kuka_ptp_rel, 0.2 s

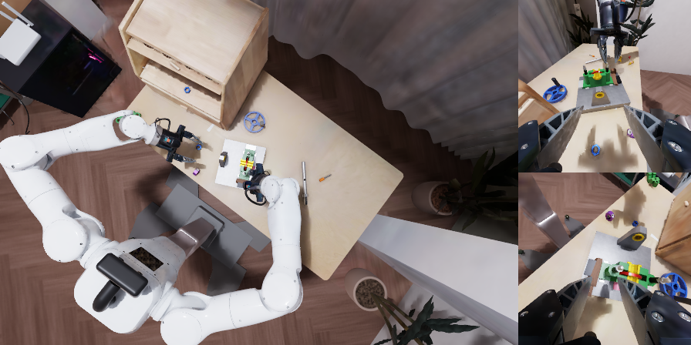R joints 11 -50 -36 -83 36 -15 57, 431 -100 126, -17 45 -88, 79 59 15, 42. L joints 0 -16 26 -105 -58 2 -39, 394 138 166, 20 -78 -59, -97 -24 -1, 65. Camera 429 -148 1280, 4 3 -100, 58 -81 0

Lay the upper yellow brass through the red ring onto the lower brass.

R: PTP_REL {A1 1.48, A2 3.54, A3 -1.30, A4 -6.39, A5 -5.12, A6 -1.83, A7 -2.73}
R: GRIP(40.8)
L: PTP_REL {A1 0.06, A2 0.17, A3 0.02, A4 -0.04, A5 0.00, A6 -0.19, A7 0.02}
L: GRIP(64.5)
